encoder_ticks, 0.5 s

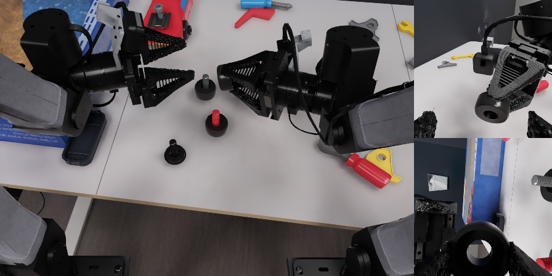R joints 11 85 22 44 -52 67, 301 -38 132, 43 88 -22, 3 -25 -97, 44. L joints -5 95 27 63 71 3, 302 42 174, 24 -97 -1, -97 -24 1, 71. Camera -84 -3 555, 53 1 -85, 1 -100 -1
2169,3018,2303,2545,1454,2810,44,1992,3124,2358,2768,2857,2086,71

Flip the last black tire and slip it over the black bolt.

2177,3117,2353,2789,1319,3014,0,1992,3134,2361,2798,2869,2074,72
